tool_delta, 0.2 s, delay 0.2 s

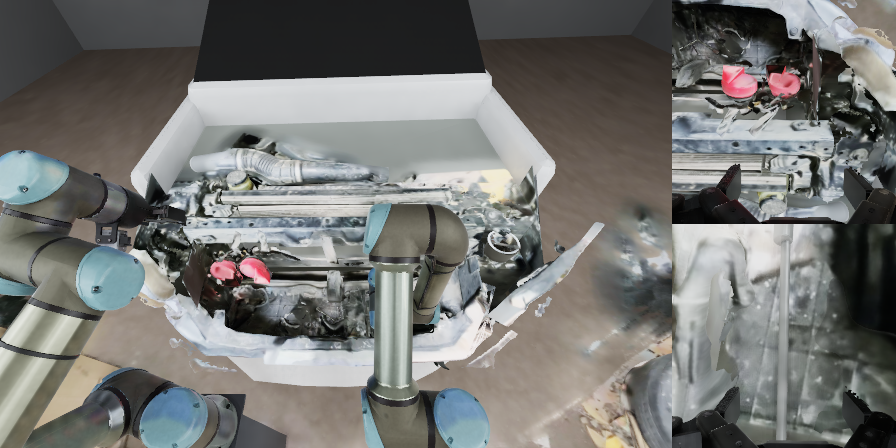R 160 1151 497, 13 99 5, 15 3 -99, 88. L -427 506 449, 1 87 49, -100 1 1, 88. Camera 1217, -2 76 65, 100 3 0

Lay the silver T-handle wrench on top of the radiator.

R500500501500500500496
